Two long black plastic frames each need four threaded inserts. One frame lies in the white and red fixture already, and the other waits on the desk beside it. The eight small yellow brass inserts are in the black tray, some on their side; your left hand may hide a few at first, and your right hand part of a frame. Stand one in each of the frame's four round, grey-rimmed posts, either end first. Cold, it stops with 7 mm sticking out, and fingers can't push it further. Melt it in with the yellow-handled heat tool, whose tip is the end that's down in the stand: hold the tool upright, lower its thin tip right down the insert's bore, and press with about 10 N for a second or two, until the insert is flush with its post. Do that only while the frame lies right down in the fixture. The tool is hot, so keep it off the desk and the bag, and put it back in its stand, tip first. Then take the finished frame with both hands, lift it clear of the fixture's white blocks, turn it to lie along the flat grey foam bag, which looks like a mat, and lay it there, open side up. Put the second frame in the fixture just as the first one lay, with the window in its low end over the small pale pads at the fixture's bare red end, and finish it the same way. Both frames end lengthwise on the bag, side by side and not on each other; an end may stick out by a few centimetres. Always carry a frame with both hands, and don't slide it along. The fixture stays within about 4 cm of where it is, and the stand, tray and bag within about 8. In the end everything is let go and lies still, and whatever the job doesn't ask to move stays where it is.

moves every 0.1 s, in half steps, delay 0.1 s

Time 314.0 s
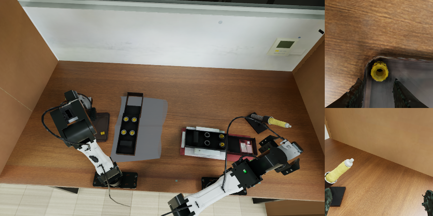C558 R626671310587522544545499411093 L403729372496593535599500513032

L480438537522498505500
L480440535520498505500
L485448529518498505500
L491462519512498505500
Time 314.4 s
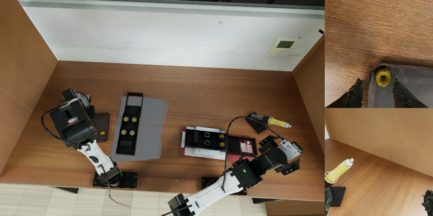C558 R626671310587522544545499411093 L402725375495591541599499514032

L496482508
L500496502
hold
hold
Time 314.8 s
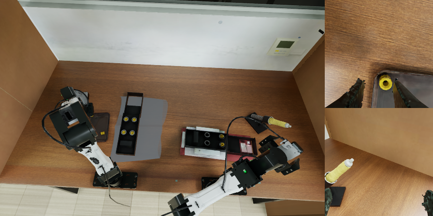C558 R626671310587522544545499411093 L401722377493589544599500515032

L506516498496502496500
L510534493494502492500
L510546495491502490500
L510558493489502491500
L508552494489502491500
L506538494492502494500
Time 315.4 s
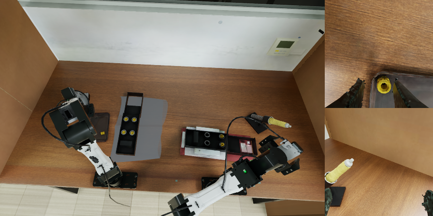C558 R626671310587522544545499411093 L402725377496590542599498515032

L506526494494502496468
L504524496494502496468
L504524496494502496490
L504524494494502496500
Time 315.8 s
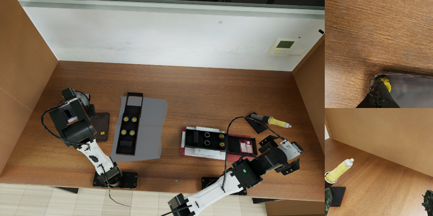C558 R626671310587522544545499411093 L401726377496591542599497514000

L506522492494502496500
L507522490494500496500
L507522490494500496500
L507520490494500496500
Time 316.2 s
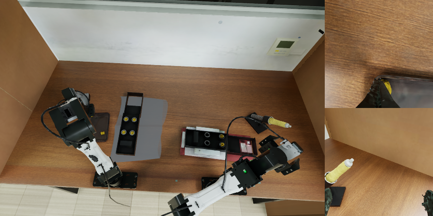C558 R626671310587522544545499411093 L401726378496590542599497514000

L507520490494500496500
L507520490494500496500
L504490494496500498500
L500462500498500500500
L502458496498500500500
L500454498502500502500
L508444500504504504500
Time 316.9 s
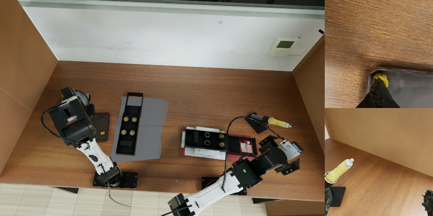C558 R626671310587522544545499411093 L403726376500593538599494515000

L518430503506506506500
L562414501511518509500
L602406495513528509500
L641414483511536509500
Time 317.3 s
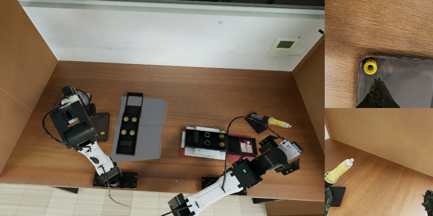C558 R626671310587522544545499411093 L411717374502593537599494508000

L652434466506538506500
L654448460502536506500
L650452458502534506500
L648452462504532506500
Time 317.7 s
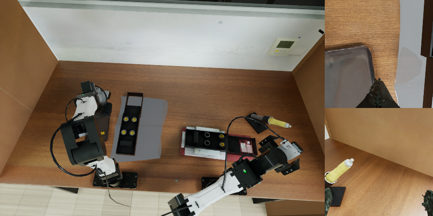C558 R626671310587522544545499411093 L438709369511592537598495483000

L644452464504530506500
L646452466506528506500
L647450468508526504500
L647448472510524501500
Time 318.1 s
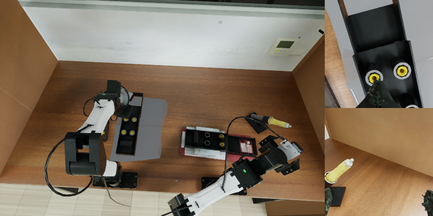C558 R626671310587522544545499411093 L461703364517592534593497463000

L647442478512524501500
L649442480512524499500
L651454476510524499500
L649472470504524502500
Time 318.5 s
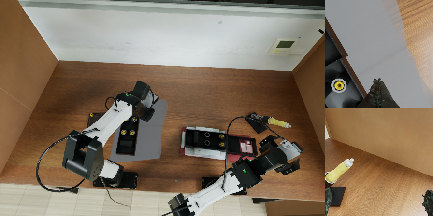C558 R626671310587522544545499411093 L492697358526591531581497441000

L646480466504524502500
L649480468504524502500
L649482468506526500500
L651484468506528500500
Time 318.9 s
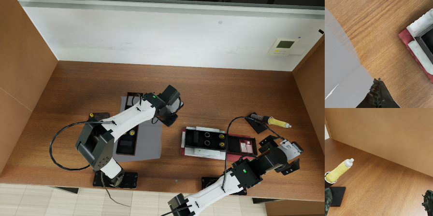C558 R626671310587522544545499411093 L519697351530592524568497426000

L649488468506528500500
L651490468506530500500
L648496466506530500500
L622520462502528504500
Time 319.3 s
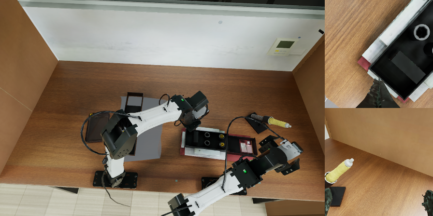C558 R626671310587522544545499411093 L545699345533593517552497415000

L596544459499526510500
L561552471500516508500
L543546484504508504500
L526514493506504498500
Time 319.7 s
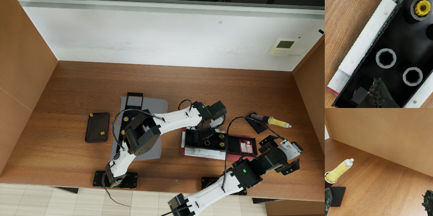C558 R626671310587522544545499411093 L557710340529595512544497410000

L514494497506502498500
L510484497506502496500
L510484497506502496500
L508484498506500496500
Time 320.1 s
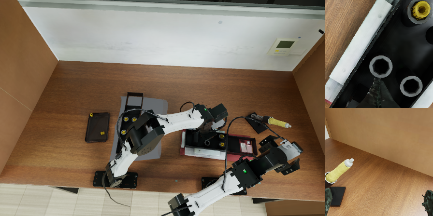C558 R626671310587522544545499411093 L558712340530595512543497410000

L506486498
L504486498
L502488500
L500488502
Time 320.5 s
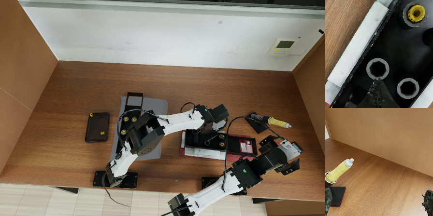C558 R626671310587522544545499411093 L559711339530594512542498409000

L500488502
L500488500
L500488500
L500488500
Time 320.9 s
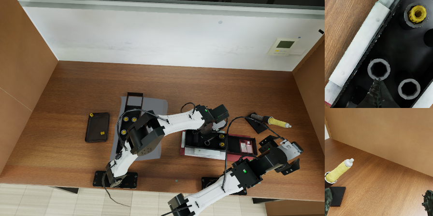C558 R626671310587522544545499411093 L559711339530594513543499410000

L500490500
L498496500
L498500498
hold
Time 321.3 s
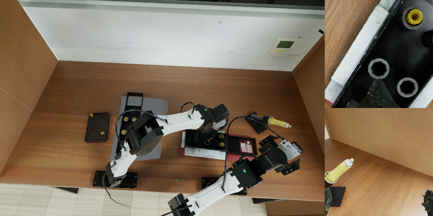C558 R626671310587522544545499411093 L559710340532594514543499410000

L498504498
L498504498
L498504498
L498504498
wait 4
L504472502
L508444504502502498500
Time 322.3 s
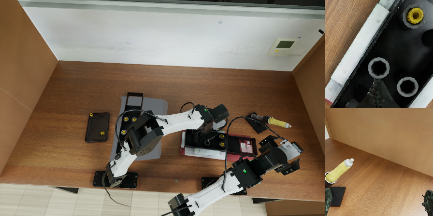C558 R626671310587522544545499411093 L558710339531594513543499410000

L514438505
L519444509504502492500
L508466504
L502476502500500498500
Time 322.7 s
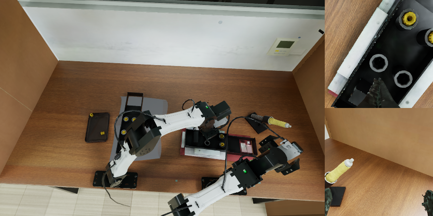C558 R626671310587522544545499411093 L558704339530594513543499410000

L467478512502486498500
L433474522504472496500
L386476532504454496500
L356486548504440498500
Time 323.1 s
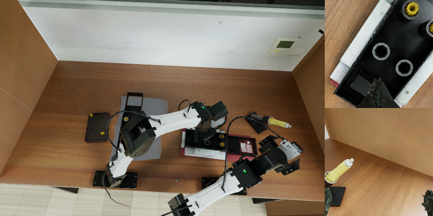C558 R626671310587522544545499411093 L550701339531594517550499414000

L339498557504430500500
L339504555504428502500
L338506551504428502517
L338508551504428502517
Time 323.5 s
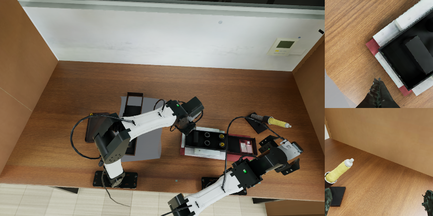C558 R626671310587522544545499411093 L524700346523593528577500436005

L338510551506428500529
L338512549506430500518
L336514547504430502508
L336514545504432502500
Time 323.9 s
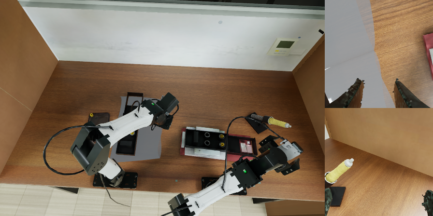C558 R626671310587522544545499411093 L501701352513592537594500465034

L338518543504432502500
L338520539502434502500
L338522539502436502500
L338524537500436502500
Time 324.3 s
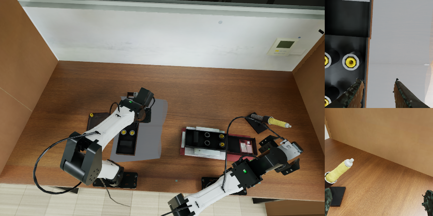C558 R626671310587522544545499411093 L471703361498591542600499507034

L338518541502438502500
L338512545504438502500
L336512549504438502500
L335512553504438500500
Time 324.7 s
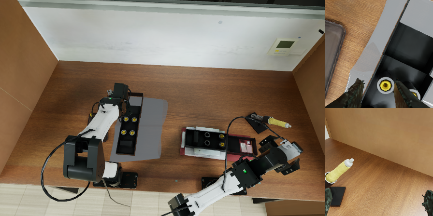C558 R626671310587522544545499411093 L448704368485589543592497538034

L335510557506438500500
L333514553506438500500
L339544529498438498500
L344570508490438497500
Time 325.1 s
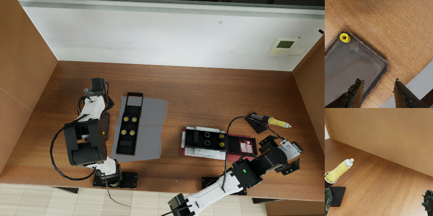C558 R626671310587522544545499411093 L418708377470588537571495570034

L386578504492452496500
L420572508496466498500
L456542510498482500500
L472524503496490500500
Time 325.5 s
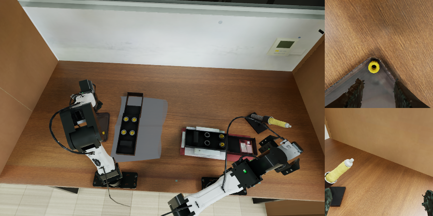C558 R626671310587522544545499411093 L405719377465590528556496583034

L478510503498492502500
L478508505498494502500
L478508505498494502500
L480510503
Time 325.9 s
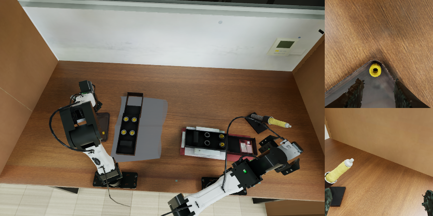C558 R626671310587522544545499411093 L404719377465589527555496584034

L484506503
L490502503
L494500504
hold
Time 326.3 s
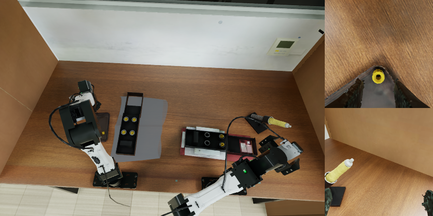C558 R626671310587522544545499411093 L402720378464589526553497585034

hold
hold
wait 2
L498518500496500498494
L498536502494500498494
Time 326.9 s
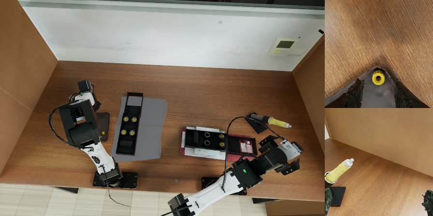C558 R626671310587522544545499411093 L402721378464589526553497585033

L498548500492500496500
L502548496492500496500
L502530496494500498500
L502514496
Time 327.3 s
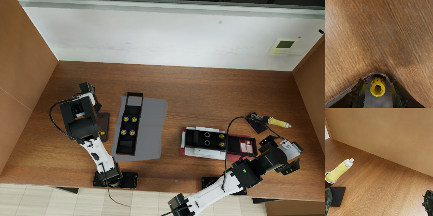C558 R626671310587522544545499411093 L402728378465591522553500585029

L502504498498500500472
L502504496498500500472
L504506494498502498487
L504506496498502498487
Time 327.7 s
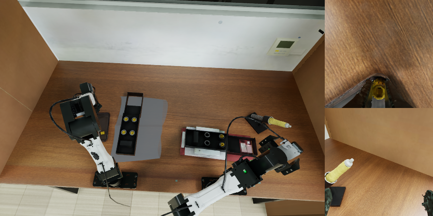C558 R626671310587522544545499411093 L401728378464591522553500585014

L504506496498502498487
L504506496
L504506496
L504506496
L504504496
L502476502500500500490
L498448508502500500490
L500442506502500500490
L499438510508500502490
L507430512510506503490
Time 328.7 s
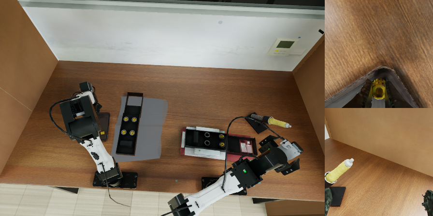C558 R626671310587522544545499411093 L402727376467593517553504585014

L517422513512510503490
L565414509512530505490
L608410500512546503490
L650418488508562502490
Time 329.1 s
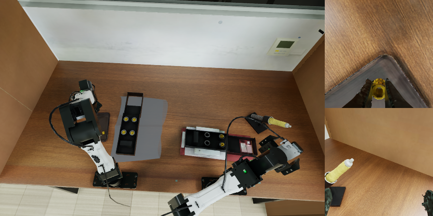C558 R626671310587522544545499411093 L410717374468592522561503579014

L659434476504566500490
L659446472502566500490
L659450470502566500490
L659448474506566500490
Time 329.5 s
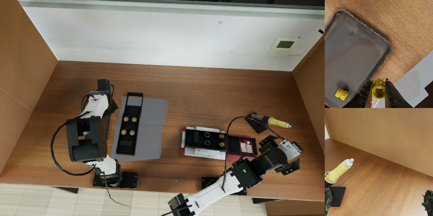C558 R626671310587522544545499411093 L436709369478592531585503553014

L659446476508566498490
L663446475508564498490
L665448473506564496490
L667444477508564496490
